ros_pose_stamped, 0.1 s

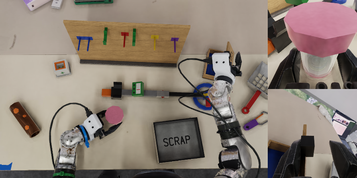R 446 -282 119, 90 -37 -22, -21 -83 52, 40. L 256 94 30, 50 -82 -27, -86 -52 -1, 46. Camera 72 33 959, 29 0 -96, 0 -100 0
right_pose: {position: {x: 0.4457, y: -0.2823, z: 0.1185}, orientation: {x: 0.779, y: 0.070, z: 0.553, w: 0.287}}
right_gripper: {position: 0.0403}
left_pose: {position: {x: 0.2564, y: 0.0942, z: 0.0296}, orientation: {x: 0.692, y: -0.396, z: 0.528, w: 0.292}}
left_gripper: {position: 0.0458}

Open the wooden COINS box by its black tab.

right_pose: {position: {x: 0.4377, y: -0.3183, z: 0.1279}, orientation: {x: 0.772, y: -0.050, z: 0.592, w: 0.225}}
right_gripper: {position: 0.0396}
left_pose: {position: {x: 0.2565, y: 0.0941, z: 0.0297}, orientation: {x: 0.692, y: -0.396, z: 0.528, w: 0.292}}
left_gripper: {position: 0.0009}
